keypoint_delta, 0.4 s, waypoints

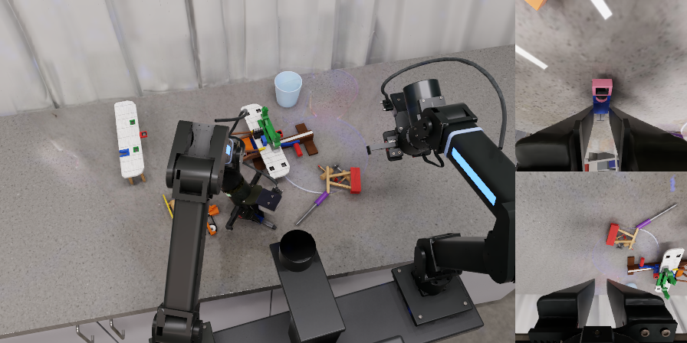R 294 892 601, -7 91 41, -98 1 -18, 16. L 2 1130 558, 44 87 -21, 45 -1 89, 16. Camera 1146, 0 85 52, 100 0 0

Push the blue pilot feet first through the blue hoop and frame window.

R500500500496500499504500500 L500486499493501486507500515
